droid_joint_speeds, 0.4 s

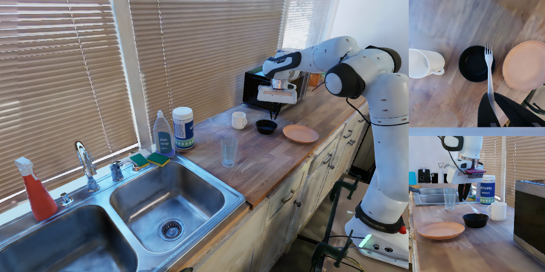R joints -4 24 -37 -95 23 101 70, 511 -326 324, -8 23 -97, -96 -29 1, 14. Camera 200 789 878, 49 -70 -52, -82 -57 -1

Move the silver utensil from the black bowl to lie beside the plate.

[-0.21, -0.14, 0.00, -0.24, -0.16, 0.30, -0.82, 1.00]
